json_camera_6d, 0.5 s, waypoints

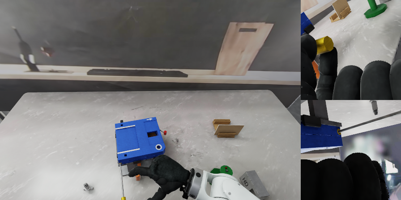R -22 275 520, -75 66 8, 58 71 -41, 71, tips -27 -105 192, -10 -198 205, 2 -129 114, 45 -151 89, 21 -128 75. L -88 335 527, 55 -81 21, 50 52 69, 11, tips -15 151 200, -17 160 188, -16 130 115, -2 131 104, 11 127 98. Camera 711, 1 -72 -70
{"right": {"position": [-0.022, 0.275, 0.520], "rotation": [0.324, 0.262, 0.909, 0.576, 0.707, -0.410], "gripper": 0.071, "thumb": [-0.027, -0.105, 0.192], "index": [-0.010, -0.198, 0.205], "middle": [0.002, -0.129, 0.114], "ring": [0.045, -0.151, 0.089], "little": [0.021, -0.128, 0.075]}, "left": {"position": [-0.088, 0.335, 0.527], "rotation": [0.667, 0.269, -0.695, 0.504, 0.524, 0.686], "gripper": 0.011, "thumb": [-0.015, 0.151, 0.200], "index": [-0.017, 0.160, 0.188], "middle": [-0.016, 0.130, 0.115], "ring": [-0.002, 0.131, 0.104], "little": [0.011, 0.127, 0.098]}}

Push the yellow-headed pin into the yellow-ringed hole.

{"right": {"position": [-0.022, 0.275, 0.520], "rotation": [0.325, 0.262, 0.909, 0.577, 0.707, -0.410], "gripper": 0.073, "thumb": [-0.026, -0.105, 0.192], "index": [-0.009, -0.198, 0.204], "middle": [0.002, -0.129, 0.114], "ring": [0.045, -0.151, 0.089], "little": [0.021, -0.128, 0.075]}, "left": {"position": [-0.091, 0.326, 0.536], "rotation": [0.667, 0.270, -0.695, 0.504, 0.523, 0.687], "gripper": 0.000, "thumb": [-0.015, 0.151, 0.200], "index": [-0.017, 0.160, 0.188], "middle": [-0.016, 0.130, 0.115], "ring": [-0.002, 0.131, 0.104], "little": [0.011, 0.127, 0.097]}}
